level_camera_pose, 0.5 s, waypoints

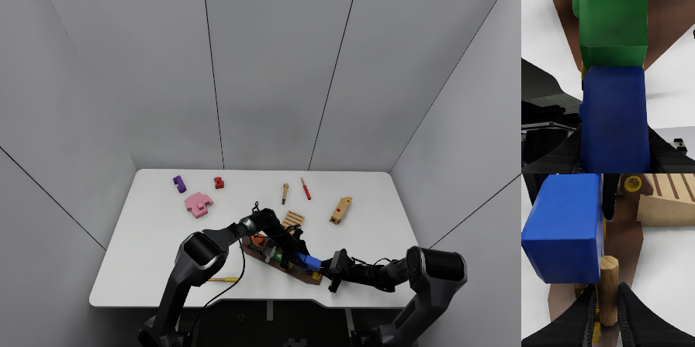R 225 924 341, -75 56 36, 44 1 90, 13. L 169 884 348, 66 68 -33, 44 0 90, 30. Camera 970, 2 77 63, 100 -2 0
R556731335425556536544501590013 L542721337566568467544500590030

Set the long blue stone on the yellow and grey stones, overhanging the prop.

R554731332425556536543500590000 L542721337567567467544500590000
